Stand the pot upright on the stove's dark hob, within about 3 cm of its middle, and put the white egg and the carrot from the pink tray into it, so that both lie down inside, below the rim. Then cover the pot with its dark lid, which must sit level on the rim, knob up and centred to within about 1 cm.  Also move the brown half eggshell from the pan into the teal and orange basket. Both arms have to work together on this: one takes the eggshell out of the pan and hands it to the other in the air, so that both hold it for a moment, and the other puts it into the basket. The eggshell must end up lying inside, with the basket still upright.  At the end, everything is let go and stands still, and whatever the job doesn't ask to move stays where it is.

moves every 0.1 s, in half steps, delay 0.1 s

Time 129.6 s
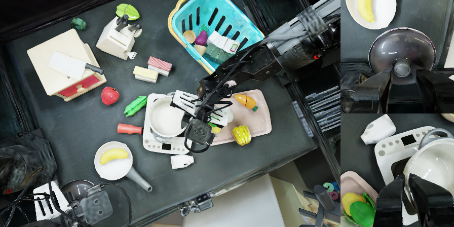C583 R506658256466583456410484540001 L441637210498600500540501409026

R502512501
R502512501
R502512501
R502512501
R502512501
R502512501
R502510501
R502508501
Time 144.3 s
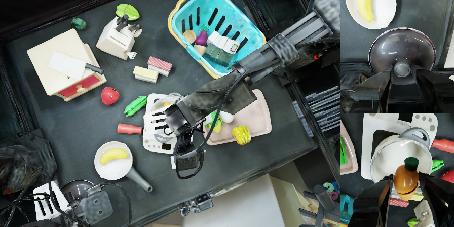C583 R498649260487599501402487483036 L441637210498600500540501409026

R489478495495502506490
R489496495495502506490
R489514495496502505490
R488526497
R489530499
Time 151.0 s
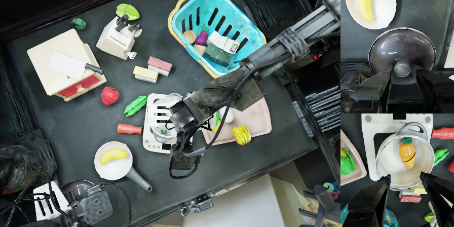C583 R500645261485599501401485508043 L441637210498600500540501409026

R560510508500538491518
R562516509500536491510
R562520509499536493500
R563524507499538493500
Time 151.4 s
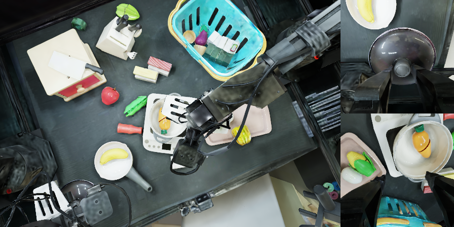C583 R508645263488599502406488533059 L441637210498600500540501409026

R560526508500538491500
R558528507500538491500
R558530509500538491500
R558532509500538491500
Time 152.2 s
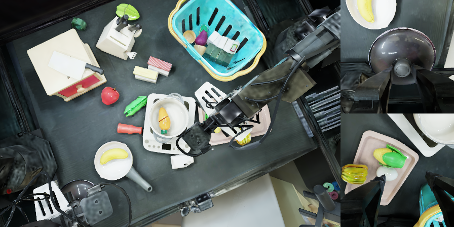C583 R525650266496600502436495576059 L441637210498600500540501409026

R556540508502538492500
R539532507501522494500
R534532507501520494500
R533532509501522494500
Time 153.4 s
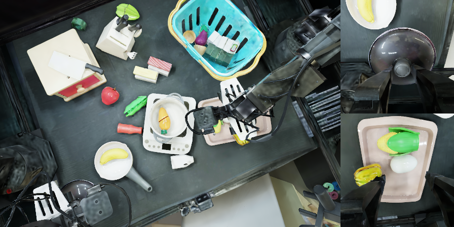C583 R537659269500600499473501596059 L441637210498600500540501409026

R519526507504506495500
R515520507504500495500
R510518507504498495500
R510516507504498495500
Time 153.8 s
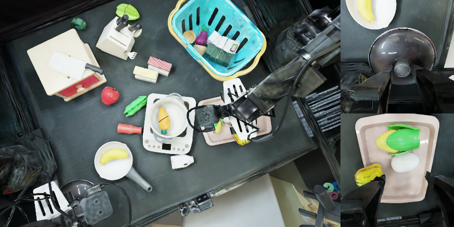C583 R539660269501600499477501597059 L441637210498600500540501409026

R508516506504498495500
R510516507504498495500
R508516506504498495500
R508516506504498495500
R508516506504498495500
R509516509506498496500
R507516508506498496500
R508516506504498495500
R510516507504498495500
R510516507504498495500
R507516508504496495500
R507522508507484490500
R506530507512470483500
R506536507514464478500
R502538505513464477500
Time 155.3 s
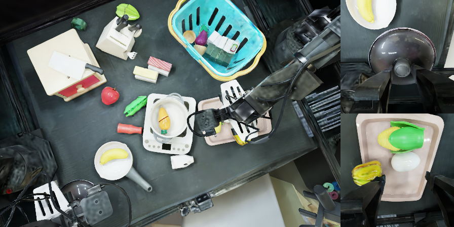C583 R540662269505600502466500594059 L441637210498600500540501409026

R501538507512468479500
R500538509511470481500
R504544511509482484500
R504548511507492490500
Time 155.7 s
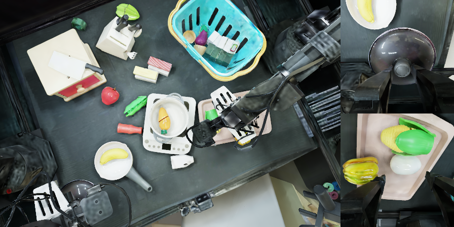C583 R540666268514599508449500586059 L441637210498600500540501409026

R507548510505498494500
R508548510504498495500
R511542514505498494500
R513540515505498494500
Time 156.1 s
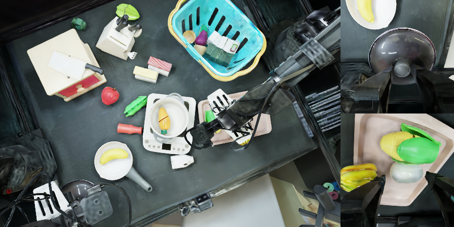C583 R539670268514599508447500585059 L441637210498600500540501409026

R513538515505498494500
R515540516505498494500
R515538516506498492500
R513528515506498492500
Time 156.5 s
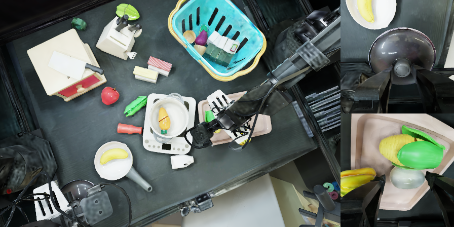C583 R539673268514599508447501585059 L441637210498600500540501409026

R513516515508498493500
R513514515507498494500
R511516514505498494500
R509516513504498495500
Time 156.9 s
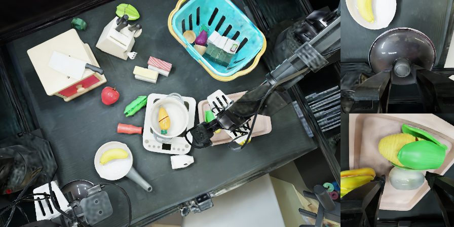C583 R540674268515598509447501585059 L441637210498600500540501409026

R510516511504498495500
R509516513504498495500
R511516514505498494500
R511516514505498494500
R511516514505498494500
R509516513504498495500
R509516513504498495500
R511516514505498494500
R511516514505498494500
R511516514505498494500
R512520517504500495500
R515524520504500495500
R515524520504498495500
R509514513504498495500
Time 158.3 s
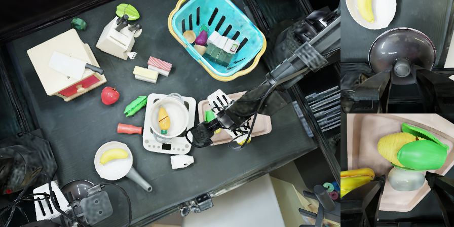C583 R541675269515599509447501585059 L441637210498600500540501409026

R504506506504498495500
R504504506504498495500
R502506505504498495500
R505510509504498495500
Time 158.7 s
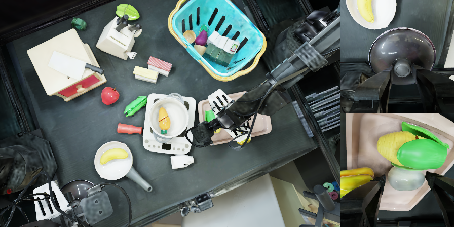C583 R541675269515598509447500585059 L441637210498600500540501409026

R503512508
R505512509
R505512509
R505512509
R505512509
R505512509
R503512508
R504508506
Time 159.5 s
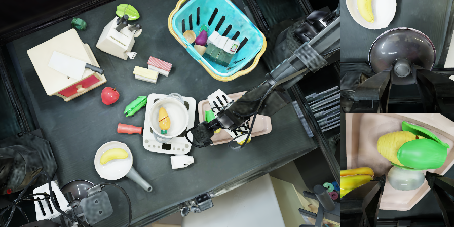C583 R541675269516598510447500585059 L441637210498600500540501409026

R503506503
R503506503
R503506503
R501504503
R503504503
R501504503
R501504503
R501504503
R501504503
R501504503
R501504503
hold
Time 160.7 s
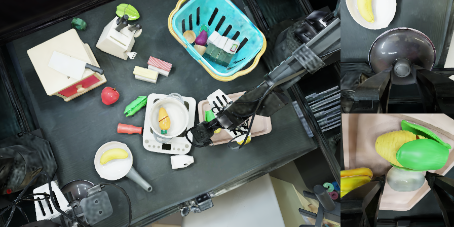C583 R541676270517598510447500585060 L441637210498600500540501409026

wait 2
R502502501500500500460
R502502501500500500460
R502502501500500500460
R502502501500500500460
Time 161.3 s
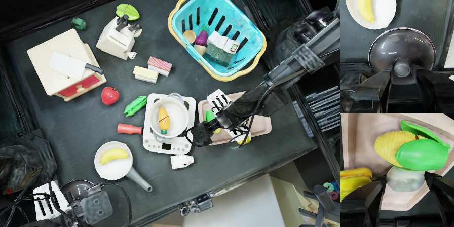C583 R541676270517598511447500585055 L441637210498600500540501409026

R502502501500500500460
R500488500
R498474499
R492450494500502500490
R484432491
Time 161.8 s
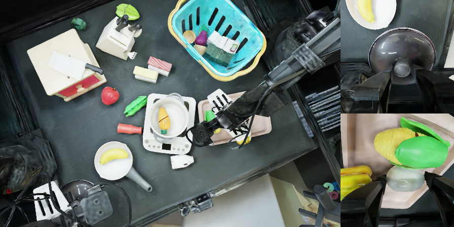C583 R541674270518598512447500585055 L441637210498600500540501409026

R462418487498506499490
R444414488500510496490
R424418489501514494490
R416428490502514492490
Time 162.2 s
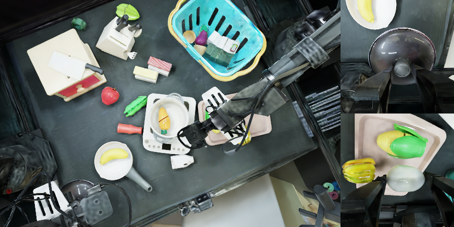C583 R534662268521597512450500587055 L441637210498600500540501409026

R416440490502512492490
R421450490501510494490
R435460492500508496490
R435464492500508496490
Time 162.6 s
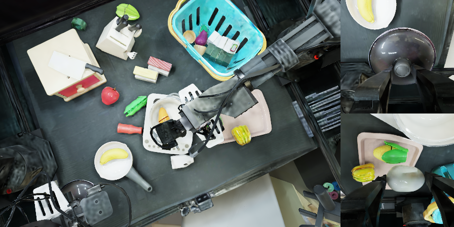C583 R520653267527596512457501590055 L441637210498600500540501409026

R430464490501508494490
R436466491500508496490
R439470494500508496490
R443472494499508497490
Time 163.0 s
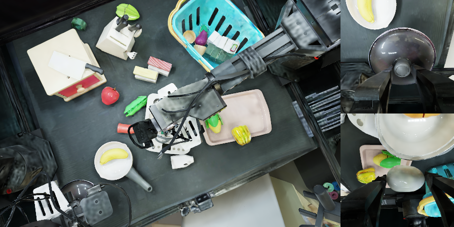C583 R509648266531594512461502592055 L441637210498600500540501409026

R448474494499508497490
R457478493499506497490
R469480495
R477488494
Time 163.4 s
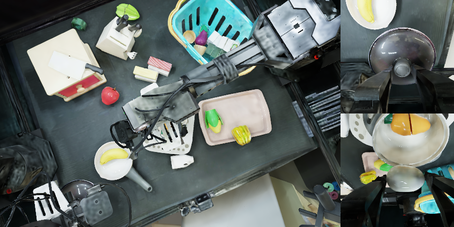C583 R500646266535593511464502593055 L441637210498600500540501409026

R481494493499504502490
R483498494
R485498495
R486496498499504502490
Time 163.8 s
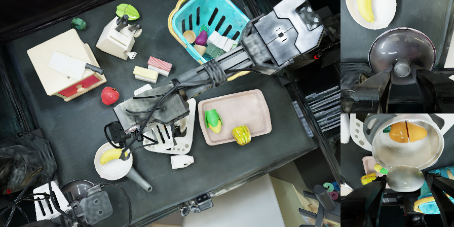C583 R497648265536593511465502594055 L441637210498600500540501409026

R486496498
R486494496
R490492498
R495488498
